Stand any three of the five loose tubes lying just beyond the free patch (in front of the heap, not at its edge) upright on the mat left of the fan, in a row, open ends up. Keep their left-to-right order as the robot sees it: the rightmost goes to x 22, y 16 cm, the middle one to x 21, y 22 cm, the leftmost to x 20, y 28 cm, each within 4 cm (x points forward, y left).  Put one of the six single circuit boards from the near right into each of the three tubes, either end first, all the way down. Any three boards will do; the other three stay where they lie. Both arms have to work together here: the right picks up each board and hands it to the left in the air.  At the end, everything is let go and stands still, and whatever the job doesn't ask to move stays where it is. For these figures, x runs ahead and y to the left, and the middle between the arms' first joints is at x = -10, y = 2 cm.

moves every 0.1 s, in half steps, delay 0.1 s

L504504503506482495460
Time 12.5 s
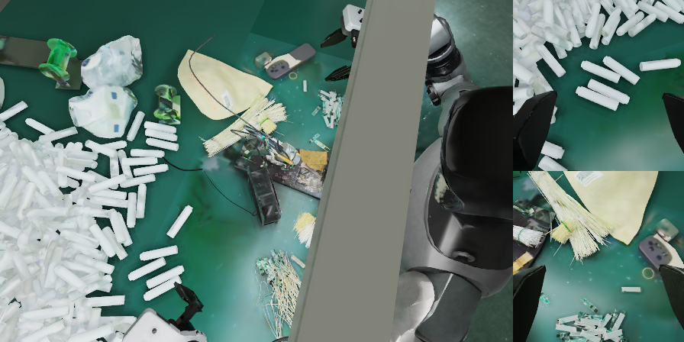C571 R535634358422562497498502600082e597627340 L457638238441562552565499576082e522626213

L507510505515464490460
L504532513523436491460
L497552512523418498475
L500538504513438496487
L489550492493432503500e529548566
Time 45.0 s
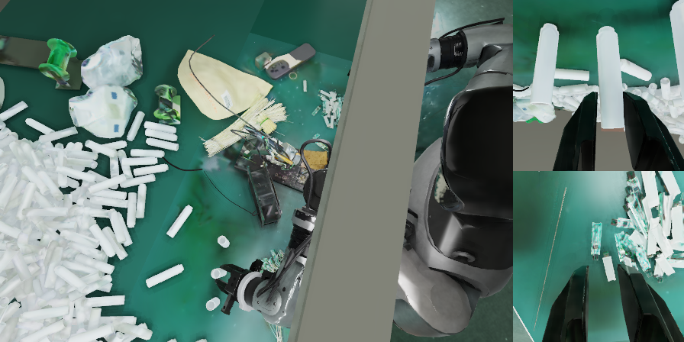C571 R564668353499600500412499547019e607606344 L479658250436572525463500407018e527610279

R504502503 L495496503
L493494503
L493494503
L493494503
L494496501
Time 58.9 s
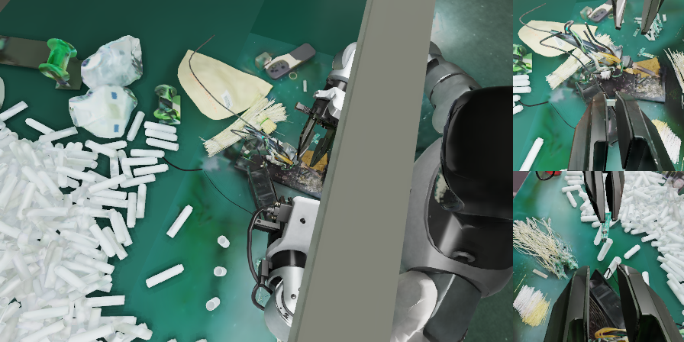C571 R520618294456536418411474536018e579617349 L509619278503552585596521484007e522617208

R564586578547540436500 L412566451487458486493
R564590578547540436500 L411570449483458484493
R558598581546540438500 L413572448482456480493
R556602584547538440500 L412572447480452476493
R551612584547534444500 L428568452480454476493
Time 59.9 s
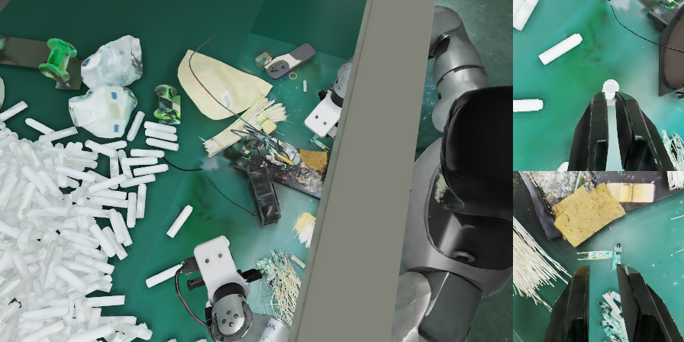C571 R538659328488598485429502571018e577605352 L481645262476571566593499536007e525621207

R510560544525508479500 L500506500
R508528525515504489500
R507508514507502497500
R501502506 L498496501
R497500504 L498496501
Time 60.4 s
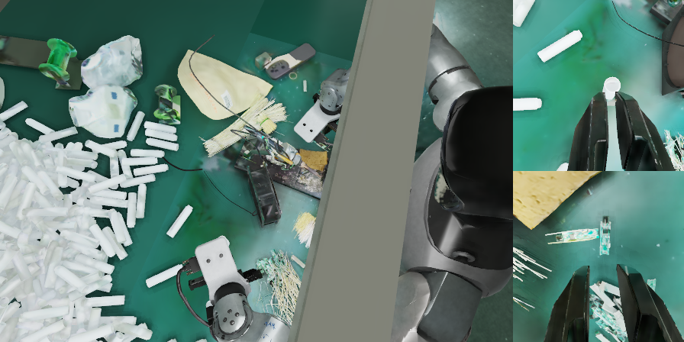C571 R540669335501600499433501574018e571609350 L481647261476571566593499536007e525622207

hold
hold
hold
hold
hold
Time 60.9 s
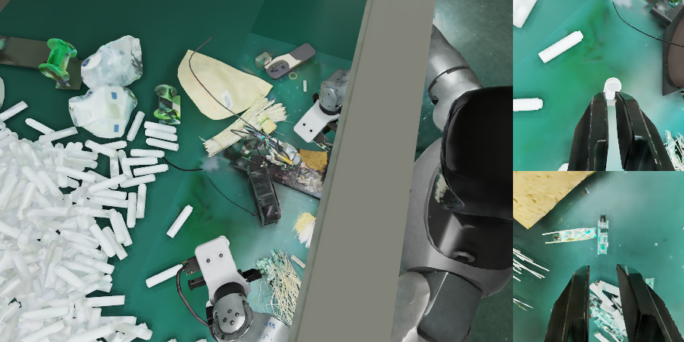C571 R539669336500600500433500574018e570609350 L481646262475571566593500536007e525622208

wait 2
L499504521
L497508539
L498514538
L499522525
L497522508
L499518503
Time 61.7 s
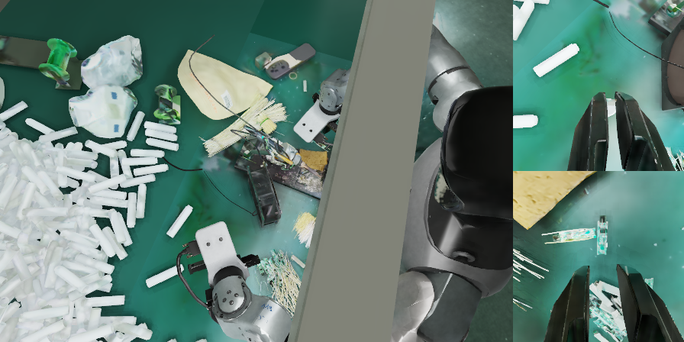C571 R539669336500600500433500574018e570609350 L480647268475571566594501535007e522624211

Re499486503 L500514500
Re496484502 L500514500
R505518496 L501518502
R503536496496498497500 L500520500
R496536502 L502524499
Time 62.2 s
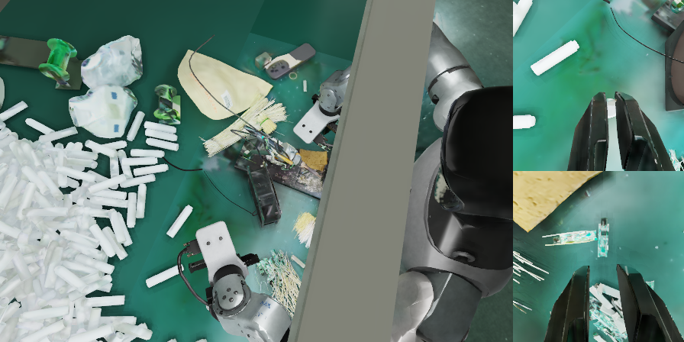C571 R539671335501600500432501574018e570608350 L480650268475571566594501535007e523625211

R494530505 L501524497
R497526504 L502526499
R497524504 L502526499
R497514504 L502518499
R495506503 L500510500
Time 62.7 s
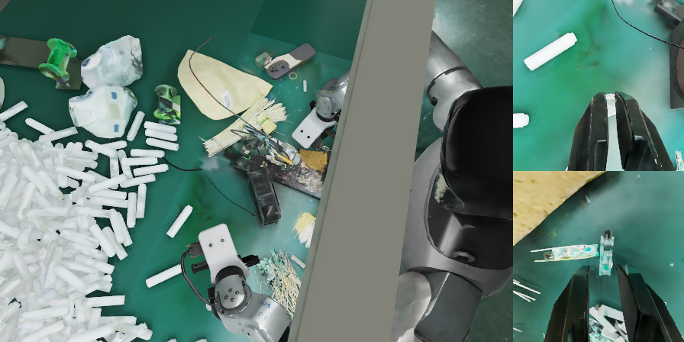C571 R539677335501600499432502573018e570611350 L480654268475571566594501535007e524627211

R496506500 L500504500
R496504500 L502506499
R496504500 L501504502
R496506500
R496506500
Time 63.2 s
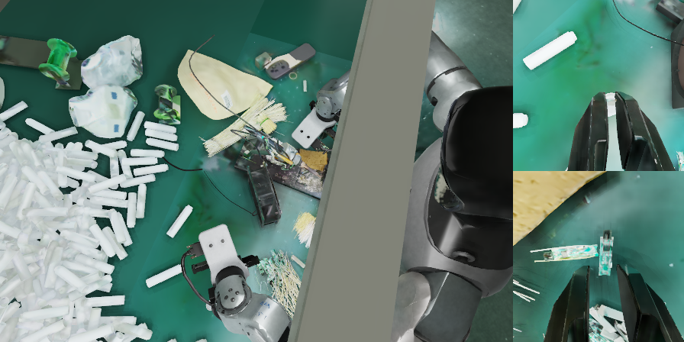C571 R539677335501600499432502573018e569611350 L480655268475571566594501535007e525627211

R496504500
R496504500
R496504500
R496506500
R496506500
R496504500
R496502500501498502481 L500500500500500500519
R497502499501498502481 L500500500500500500519
R502502495500498500492 L500500500500500500514
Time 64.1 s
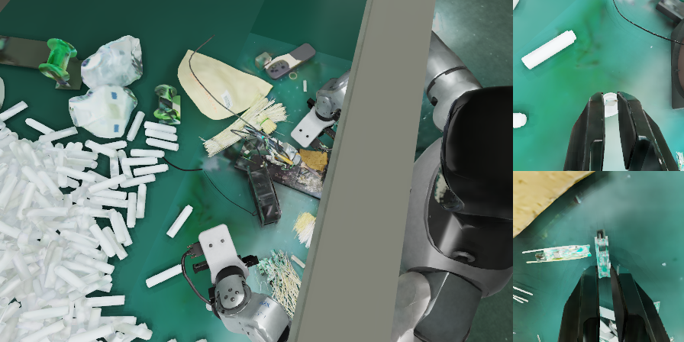C571 R538677336500600500432500573008e569611350 L480655268475571566594500535016e525627211

R503502496500500500493
R503502496500500500493
R503502496
R503502496
R503502496
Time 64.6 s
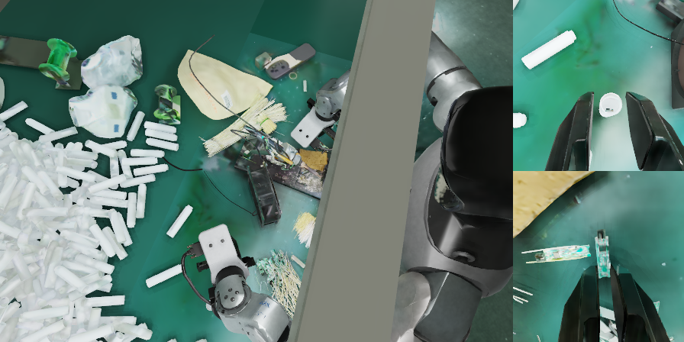C571 R538677336500600501432499574008e569611350 L480655268475571566594500535024e525627211

R503502496
R503502496
R503502496
R503502496
R503502496
R503502496
R503502496
R501470488483494501493 L511478504504508503500
R499436480471488505493 L521456508505516506500
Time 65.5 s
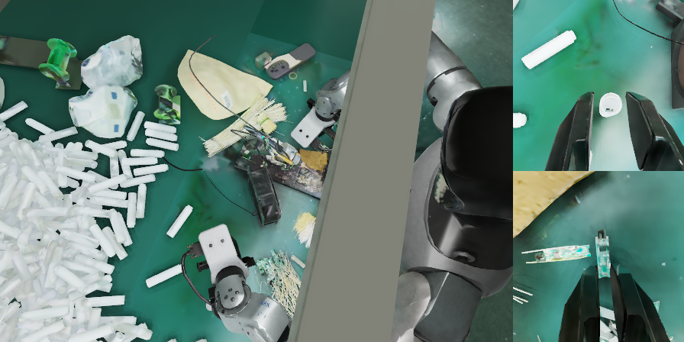C571 R539677336500600500432500574008e570610350 L480655268475571566594500535024e525627211

R494394454447476510493 L545428516515528513500
R482372429432468515493 L568414525522538518500
R474364408426460522493 L579406531528544522500
R469364397427458528493 L578400534530546526500
R462366396437462539493 L579400531527544525500
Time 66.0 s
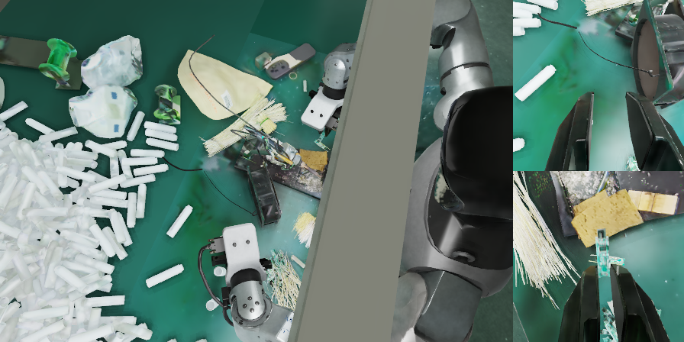C571 R538655324498591459419522554008e578597352 L491641271484561578599508515024e528624206

R455366397441468548493 L579400526525542524500
R449370394446474559493 L579402522519542522500
R446372393450480566493e498514501 L577404518516540519500
R440376393451488579493e495528503 L574402516509538518500
R432374395452494589493 L575408513502536514500
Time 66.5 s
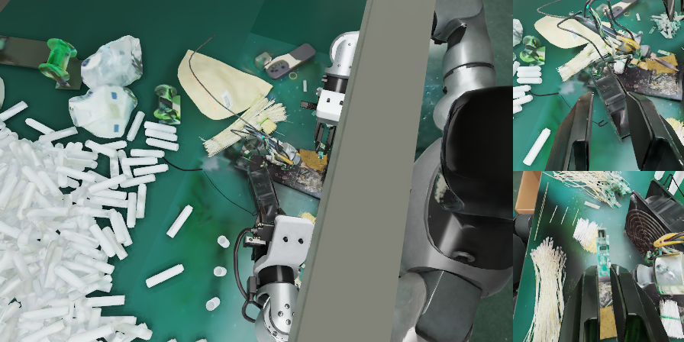C571 R528630301481562424405507529008e580596352 L506620276499546589596526487024e528620205

R435392409458498584493 L565426511497530512500
R445418422464502573493 L554446512495526507500
R466456461481504544493 L533476509496516500500
R484480485492502521493 L513496505497506493500
R492492502501502506493 L503506501498502492500
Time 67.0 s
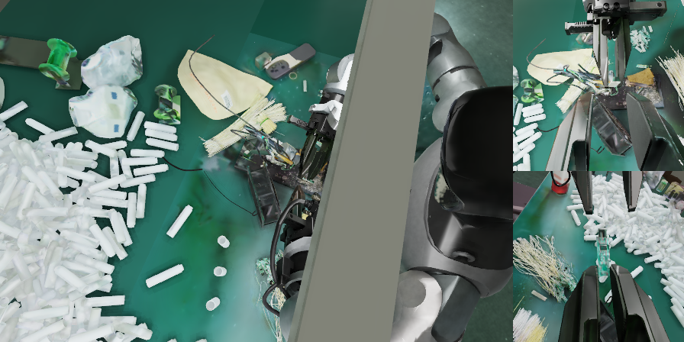C571 R518613285461525412410469531008e575606352 L518606279511548587588537469024e521609207

R495494503
R495496503
R496496502
R496496502
R499496503
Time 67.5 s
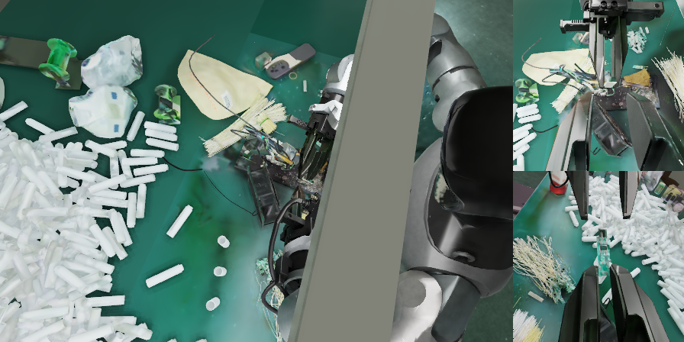C571 R517613284460525412411467531008e575606351 L518606279512548587588535468024e521609207

R499498503
hold
hold
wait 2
L503508512
L506518522
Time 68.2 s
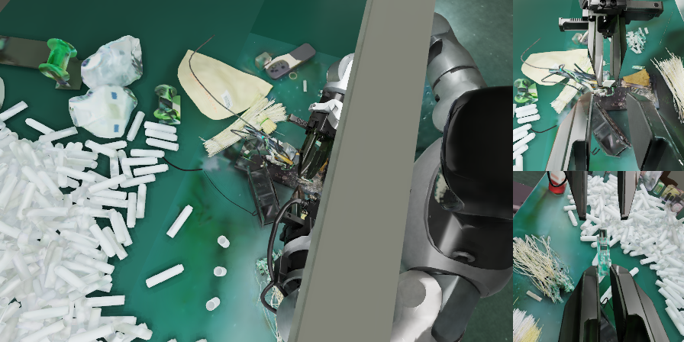C571 R517613285460525412411467531007e575606352 L518606279513548587589534468024e521609207

L508520527
L508520525
L505512520
L504510513
L503504505
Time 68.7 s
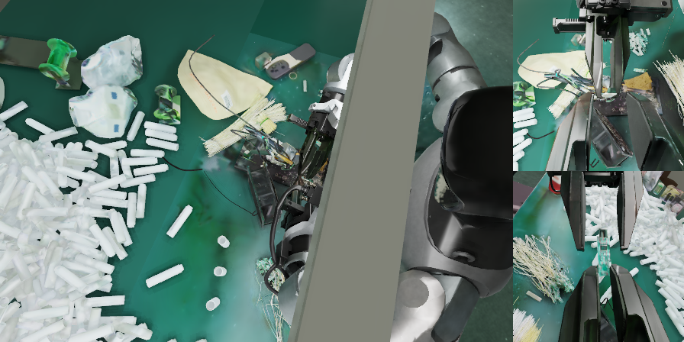C571 R517612285460525412411467531007e575606352 L518609284513548587589534469024e519610209

L504502503
hold
hold
L503500501501500502475
L503500501500500500475
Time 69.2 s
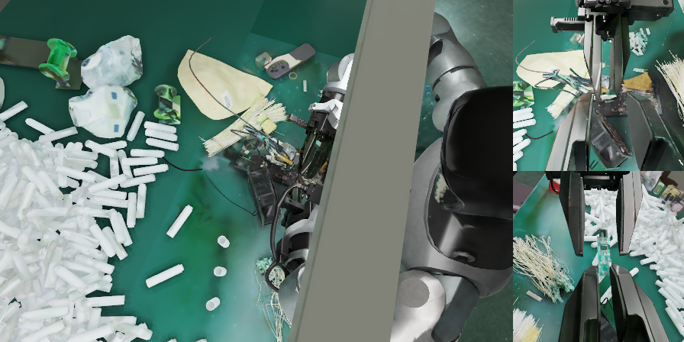C571 R517613285460525412411467531007e575606352 L519610284513548587589534469018e519610210

L502498499500500500488
L504500498499502498494
L504500498500502500494
L504500498500502500494
hold
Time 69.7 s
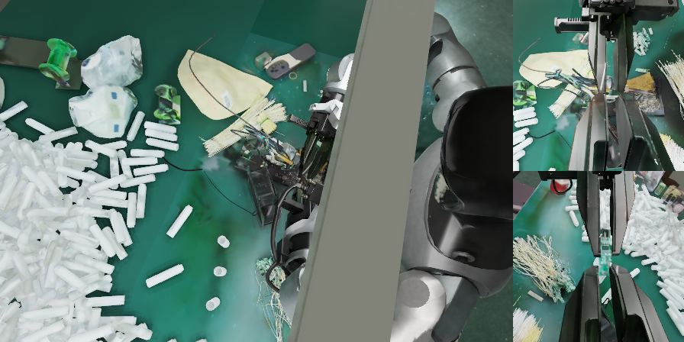C571 R518613285460525412411467531007e575606352 L518610285511548587589534470007e519610210

hold
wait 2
R498500501500502500514
R498500501500502500512
R498500501500500500509
L496500502
